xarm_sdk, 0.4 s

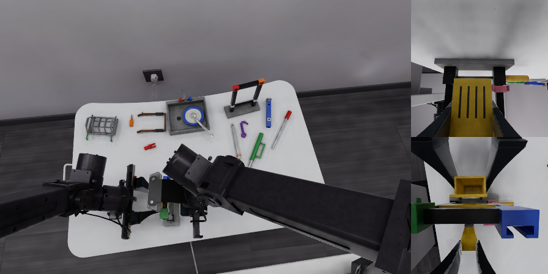R 234 24 107, 4 33 -94, 99 -11 0, 17. L 243 101 65, -8 -77 -64, 99 -11 0, 40. Camera 135 -7 743, 37 -5 -93, -13 -99 0
right.set_servo_cartesian([234.2, 24.3, 107.2, 179.7, -19.5, 84.0])
right.set_gripper_position(168)
left.set_servo_cartesian([243.5, 101.4, 64.8, -179.7, 50.4, 84.1])
left.set_gripper_position(385)

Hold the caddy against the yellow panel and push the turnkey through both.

right.set_servo_cartesian([234.2, 24.3, 107.2, 179.7, -19.4, 83.9])
right.set_gripper_position(0)
left.set_servo_cartesian([242.8, 97.2, 65.7, -179.8, 50.2, 84.0])
left.set_gripper_position(0)
